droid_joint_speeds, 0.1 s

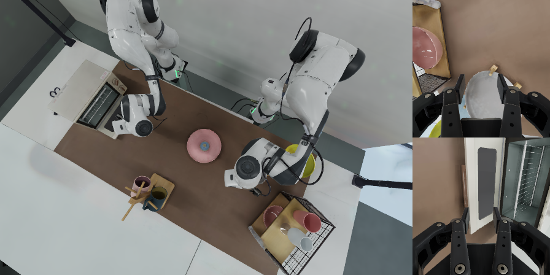R joints 24 13 2 -106 -40 93 40, 534 -326 163, 0 -71 -71, -1 -71 71, 40. L joints -6 -7 -3 -120 21 117 4, 547 433 213, 11 32 -94, -31 -89 -34, 50. Camera 570 216 967, -19 -10 -98, -46 89 0

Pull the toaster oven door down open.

[-0.02, 0.01, 0.01, 0.03, 0.01, -0.02, -0.01, 0.55, 0.00, 0.00, 0.00, 0.00, 0.00, 0.00, 0.00, 0.43]
